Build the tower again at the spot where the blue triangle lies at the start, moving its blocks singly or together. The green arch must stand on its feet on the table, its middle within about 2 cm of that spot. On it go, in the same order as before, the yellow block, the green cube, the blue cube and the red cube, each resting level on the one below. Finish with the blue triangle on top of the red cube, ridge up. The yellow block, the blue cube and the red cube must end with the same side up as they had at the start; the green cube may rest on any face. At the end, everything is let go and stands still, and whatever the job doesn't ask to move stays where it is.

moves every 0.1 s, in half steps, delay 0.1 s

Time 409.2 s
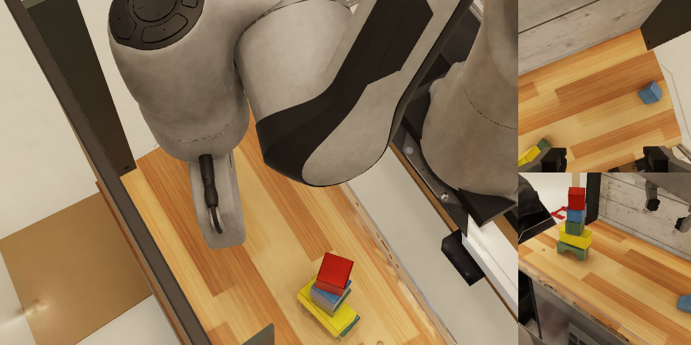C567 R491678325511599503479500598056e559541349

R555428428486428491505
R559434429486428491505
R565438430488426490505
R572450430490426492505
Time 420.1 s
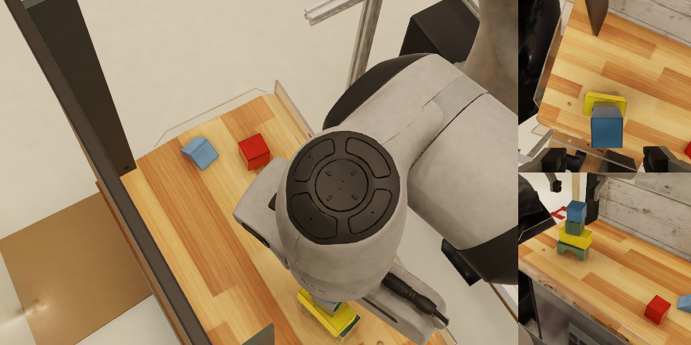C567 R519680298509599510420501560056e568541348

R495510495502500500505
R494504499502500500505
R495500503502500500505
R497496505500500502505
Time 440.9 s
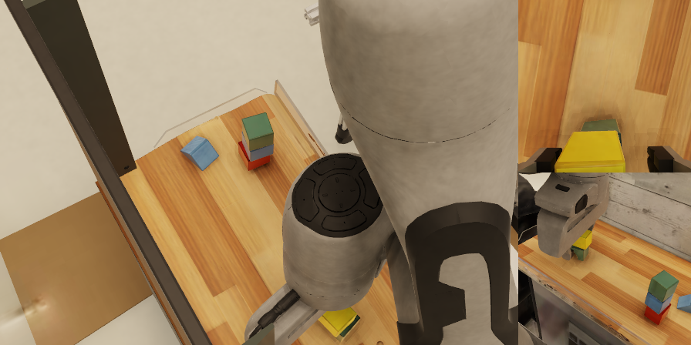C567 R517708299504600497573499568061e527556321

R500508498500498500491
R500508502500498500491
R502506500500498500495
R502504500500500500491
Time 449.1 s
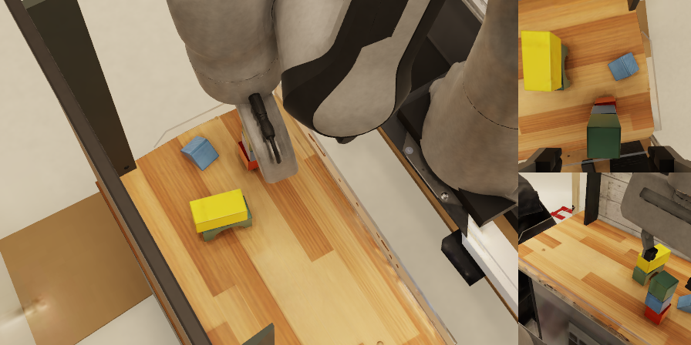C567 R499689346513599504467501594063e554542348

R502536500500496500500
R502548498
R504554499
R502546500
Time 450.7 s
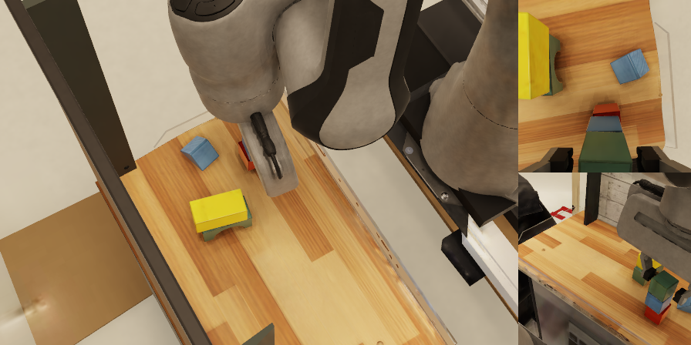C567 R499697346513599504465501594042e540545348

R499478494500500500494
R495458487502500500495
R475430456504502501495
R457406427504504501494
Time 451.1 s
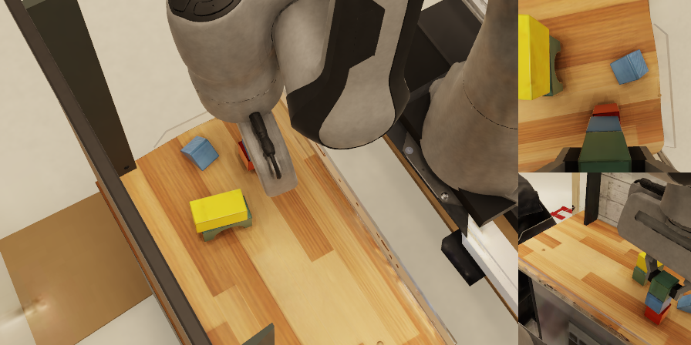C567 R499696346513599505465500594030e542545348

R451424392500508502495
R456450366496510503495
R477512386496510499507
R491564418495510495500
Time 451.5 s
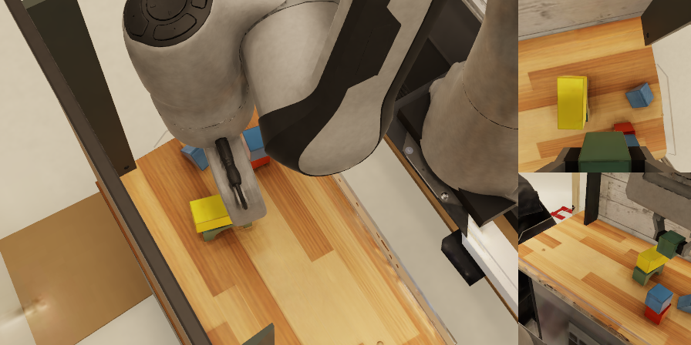C567 R490687332510599506467498594029e549543345

R501568455496508493500
R501560477496506493500
R499538486496504493500
R496518489497504496500
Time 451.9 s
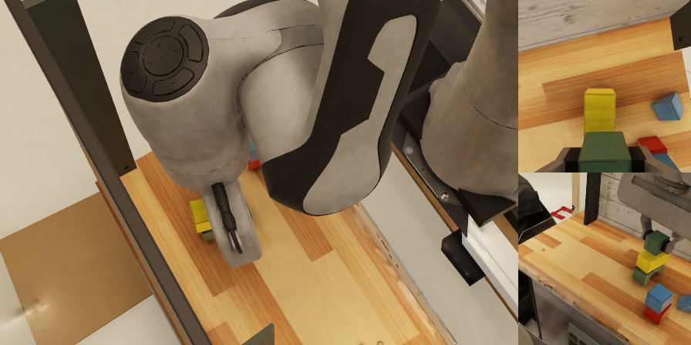C567 R491694326512599505469499595029e541545342

R496504489
R498500490
R500500492
R502500491
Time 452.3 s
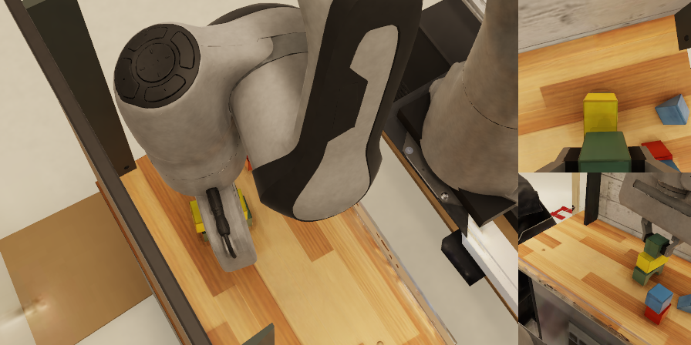C567 R490695326512599504471500596029e538546341

R503500493
R503500495
hold
hold
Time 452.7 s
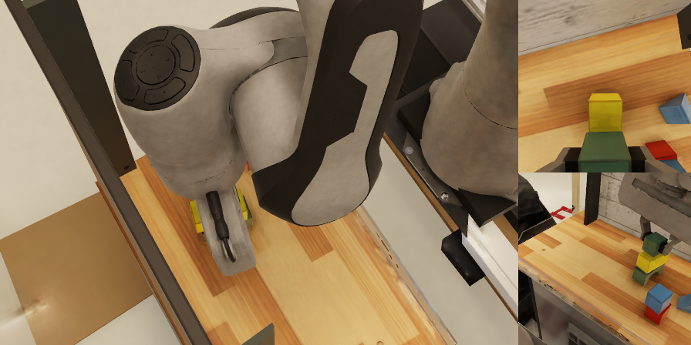C567 R490695324513599503472500596029e538546341

hold
hold
R498506502
R496512503
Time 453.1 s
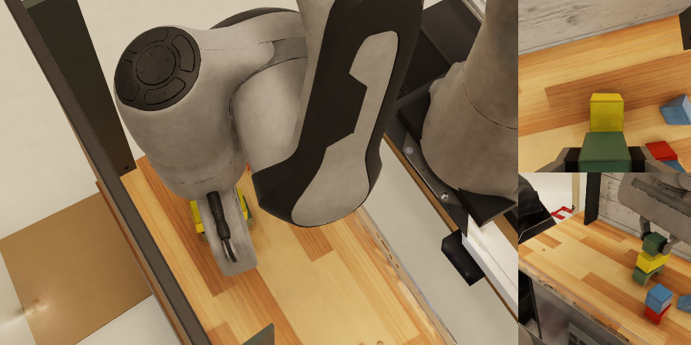C567 R490695324513599503471500596029e538546341

R496514503
R496514503
R495512503
R495508503
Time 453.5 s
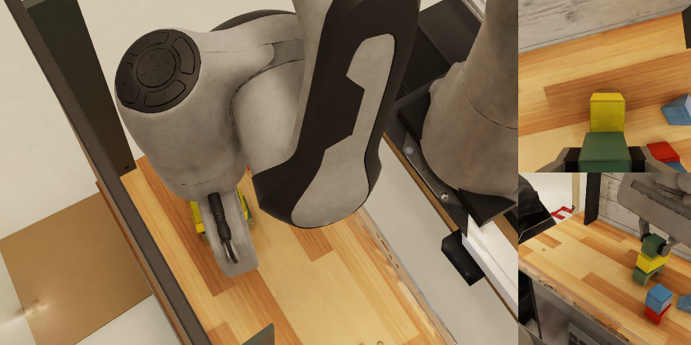C567 R490696324513599503471501596029e537547340

R495506503
R495504503
R499478504498500500540
R504454507500500500540
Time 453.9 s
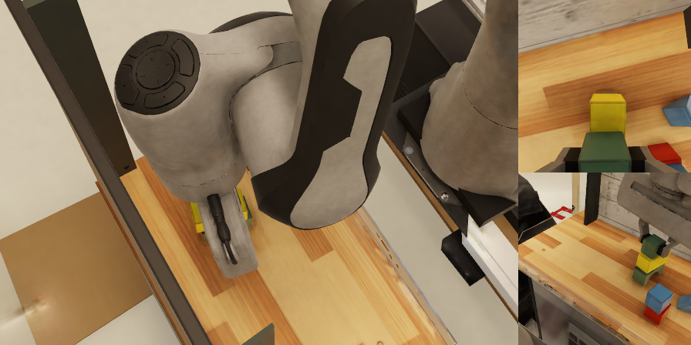C567 R490697324513599503471501596033e537547340

R506408519502500498540
R506364529504500497520
R516364568504496497511
R529384602502494500508
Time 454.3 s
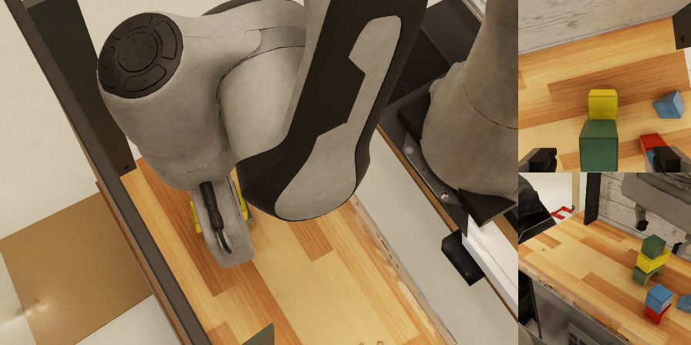C567 R489689326516599504470501595070e544544342

R550464614499492504508
R568542613498492509508
R571598588500492510495
R564624563502490510495
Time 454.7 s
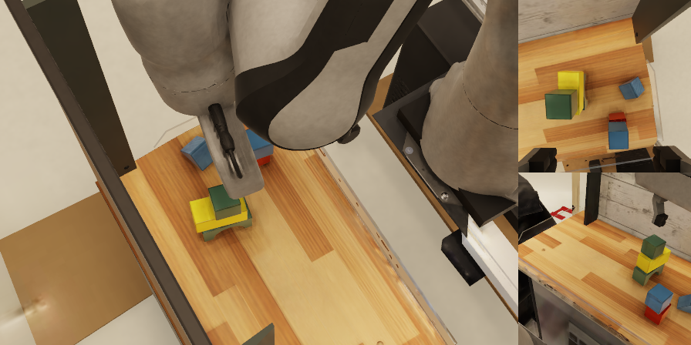C567 R492682340513599502468502595070e557542347

R544596534503492504495
R526564515502496498494
R509532504
R498508500
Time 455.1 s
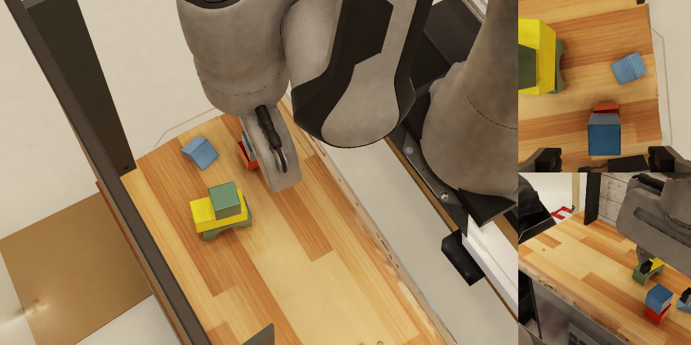C567 R500696346510599503464501593063e544544348

R496498499
R498494500
R502496502
R502496502
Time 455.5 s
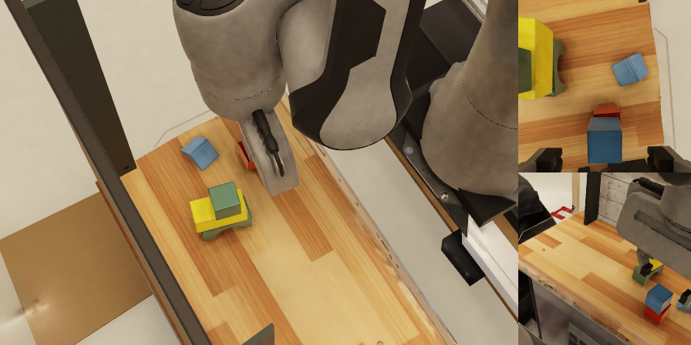C567 R499697346511599503464501593062e541545348

R502496502
R502496502
R502496502
R502496502
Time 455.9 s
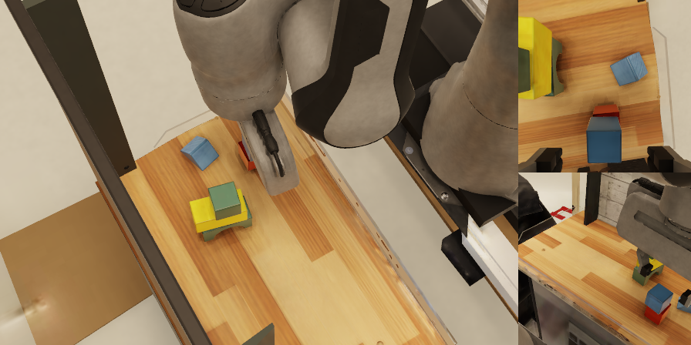C567 R499697346511599503464501593062e541545348

R502496502
R502496500
R504512499500502502500
R504528499500504502500
R504542499
R505554497
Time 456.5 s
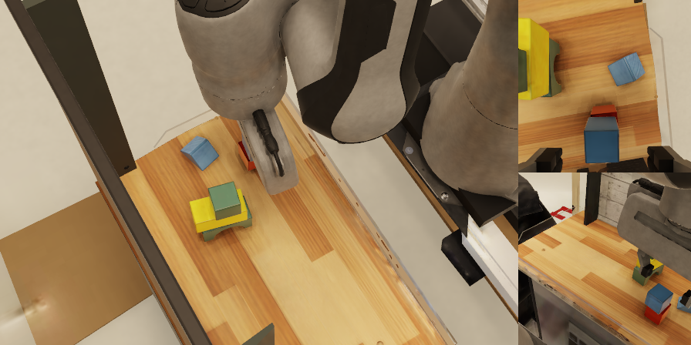C567 R499697346509599504465499594062e540545349

R507556493
R504550491
R500540492
R494530493
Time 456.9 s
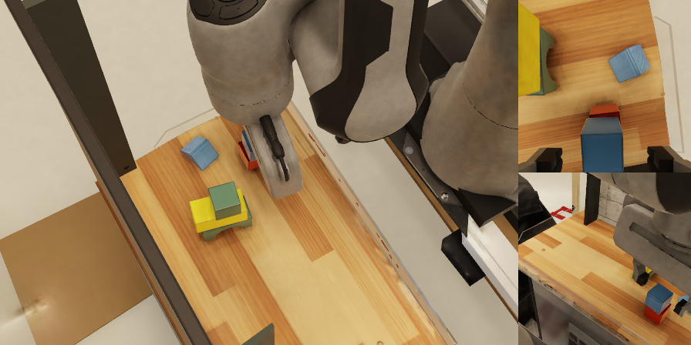C567 R500701346509600503466500594062e535547349

R491524496500498498495
R491520496500498498495
R493520495500500498494
R495520495500500498494
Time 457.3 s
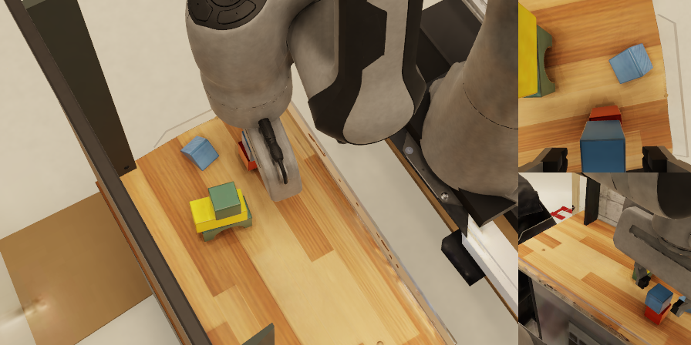C567 R500702346509600503466500594054e532548348

R499518496500500498495
R501512496500500498494
R502506498500500498494
R500500498500500500495
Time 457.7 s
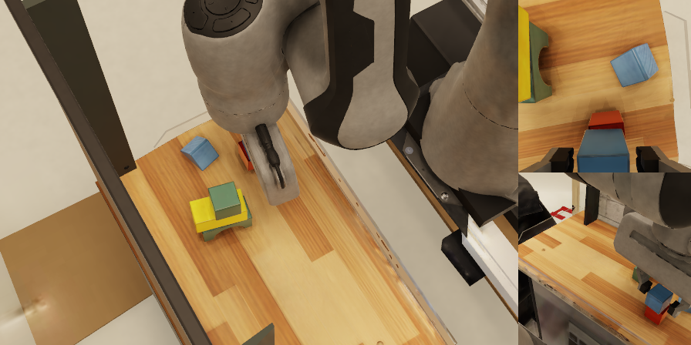C567 R500705346510599503466500594045e528550348

R498494498500500500495
R503468495502500502494
R509444492504500501495
R505412483509500502495
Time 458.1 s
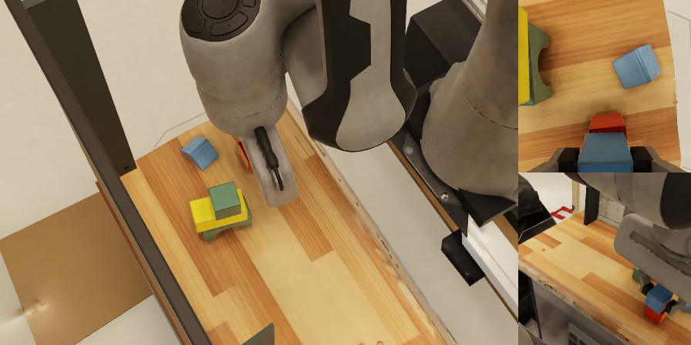C567 R499705346510599504465500594033e529550347

R501384475511498502494
R498366468511498504495
R496360462509498506495
R499364455507500507507
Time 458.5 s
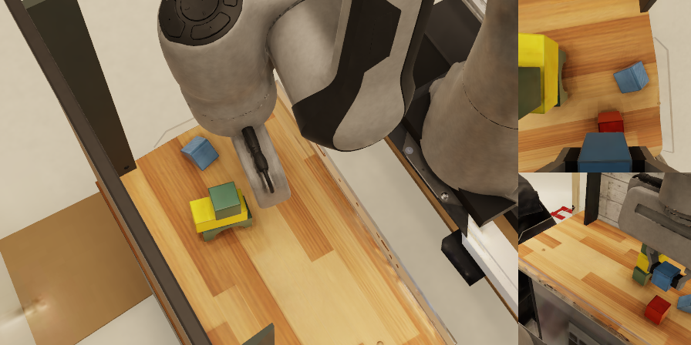C567 R496693342511599510464495593029e544544347

R501372453503500505500
R496398440496500503500
R487422427490500502500
R486482429485500499500
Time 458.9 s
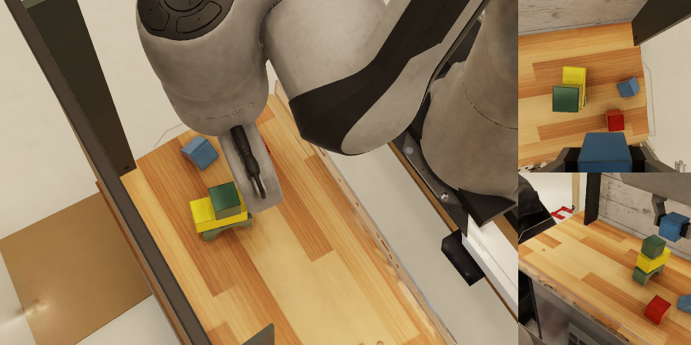C567 R493677335508599512463491592029e564541348

R487534437485500495500
R493578456486500493500
R492606471488498490500
R493588487492498491500
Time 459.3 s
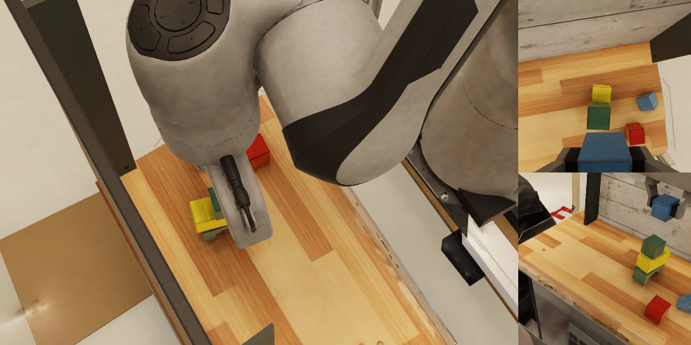C567 R491678325506600506464497593029e561541347

R493560497496498491500
R492528502497498495500
R492506502
R496494503
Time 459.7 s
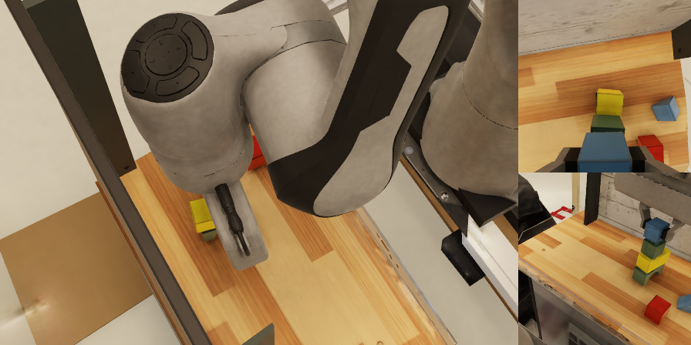C567 R490689324510599505464498593029e547543342

R501492504
R503494504
R503494504
R504494501
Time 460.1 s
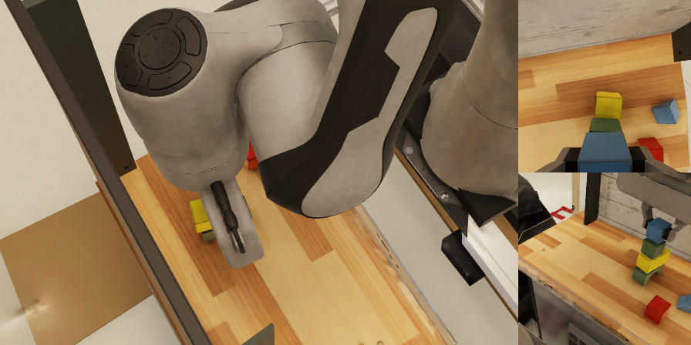C567 R489689324510599504464500593029e547544342

R504494499
R504494499
R504494501
R504496501
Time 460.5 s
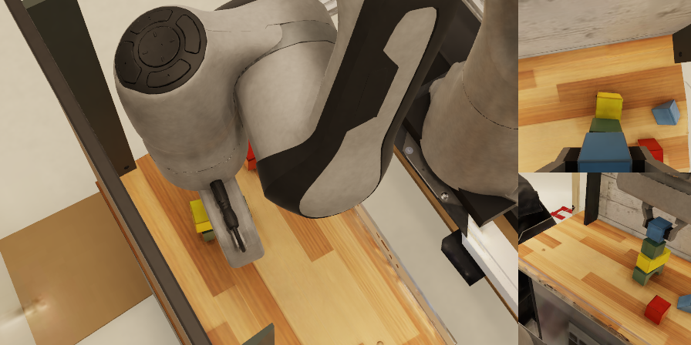C567 R489688324510599503463500593029e547543342

R507498503
R507500503
R505500503
hold
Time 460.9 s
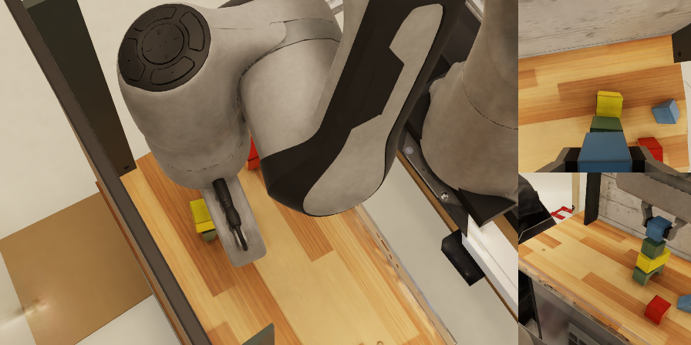C567 R490688324509600503463500593029e548543343

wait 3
R496506501
R494512501
R494514501
R494516501
R494516501
R494516499
R494516499
R494516499
R498492500502500500540
R502466502502500498540
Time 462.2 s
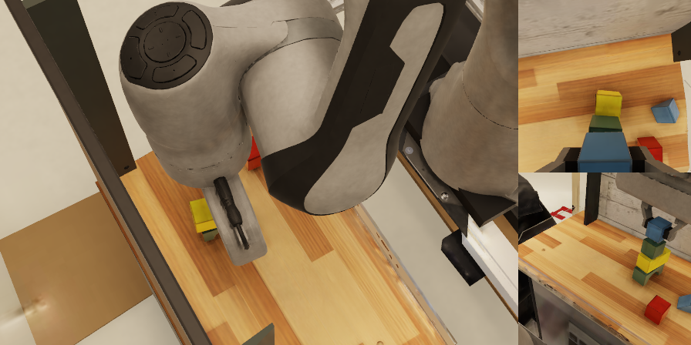C567 R490688324509600503463501593033e548543343

R507426507503500495540
R511388512505500493520
R532388536507498486511
R551402561512496479508
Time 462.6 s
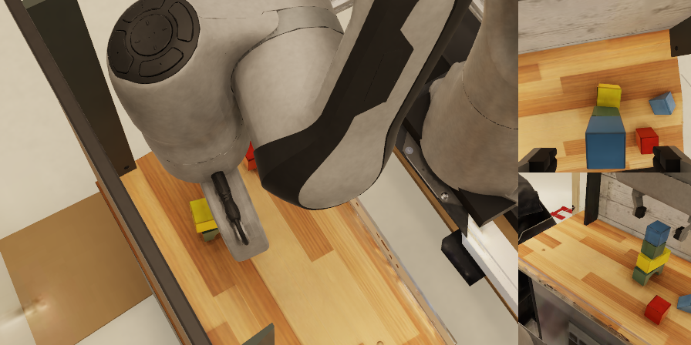C567 R491682325514599504463501593070e554542345

R563464579512494477508
R563524587511492482508
R550576584506492491495
R534606577504490499495
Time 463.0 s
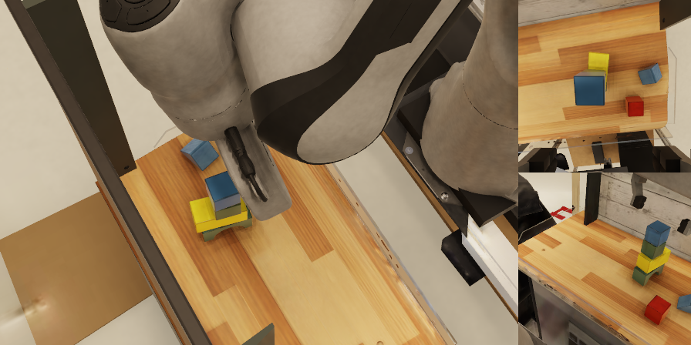C567 R499677333524597506462504592070e564541349

R511620565500488510495
R497626558497488517494
R486618550497488523500
R479608545495488526500
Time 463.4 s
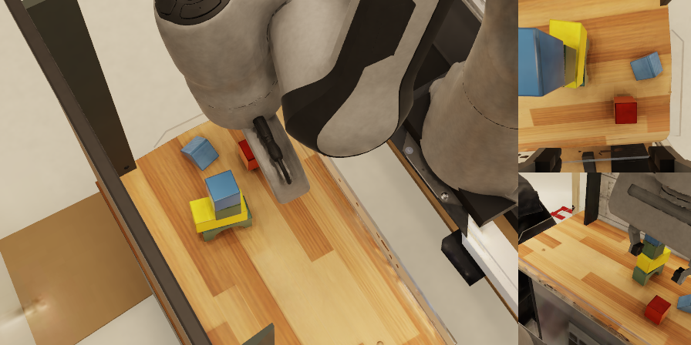C567 R501692341516599504459503591063e550543347

R484574532497490517500
R491546518500492508500
R492522502500494502500
R486504493500494500500
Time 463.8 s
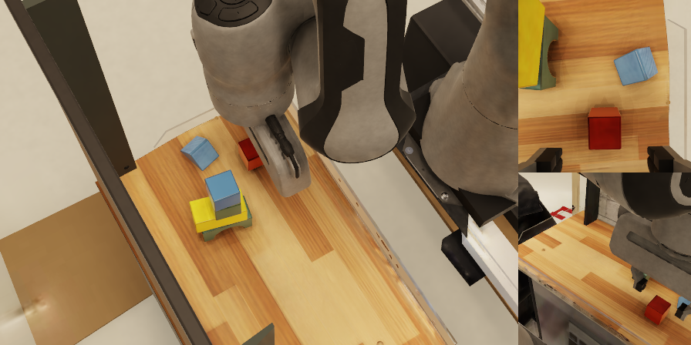C567 R500703347507600503456500590062e531549345

R486498491500494500500
R488498490
R493498493
R497498495
